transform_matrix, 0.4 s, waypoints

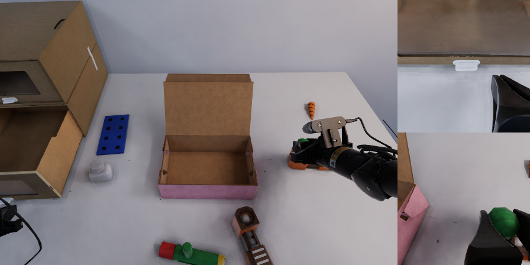R 386 -235 90, 78 17 -60, 21 -98 0, 32. L 240 483 35, 74 3 -68, 4 -100 0, 0. Camera 10 31 575, 65 1 -76, -1 -100 -1
right matrix: 0.586 0.213 0.782 0.386 0.126 -0.977 0.172 -0.235 0.800 -0.002 -0.599 0.090; gripper: 0.032
left matrix: 0.675 0.038 0.737 0.240 0.024 -0.999 0.030 0.483 0.737 -0.003 -0.676 0.035; gripper: 0.000

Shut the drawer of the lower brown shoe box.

right matrix: 0.655 0.206 0.727 0.369 0.139 -0.979 0.152 -0.239 0.742 0.001 -0.670 0.062; gripper: 0.020
left matrix: 0.672 0.039 0.740 0.240 0.025 -0.999 0.030 0.483 0.740 -0.002 -0.672 0.035
